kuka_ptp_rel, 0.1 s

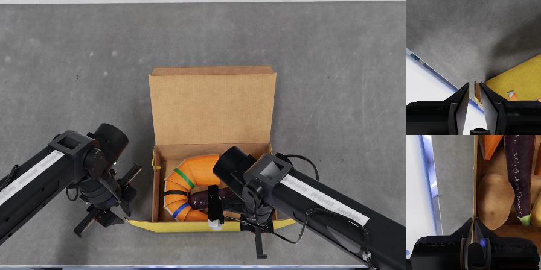R joints 46 93 66 -64 -1 -46, 187 -106 70, -2 -1 -100, 100 3 -2, 2. L joints -24 88 60 -67 15 -78, 193 158 70, -20 -21 -96, 80 -60 -3, 16. Camera -15 -15 848, 46 2 -89, 2 -100 -1

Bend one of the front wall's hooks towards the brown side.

R: GRIP(0.0)
L: PTP_REL {A1 -0.01, A2 -0.16, A3 0.12, A4 -0.15, A5 0.00, A6 -0.01}
L: GRIP(15.9)
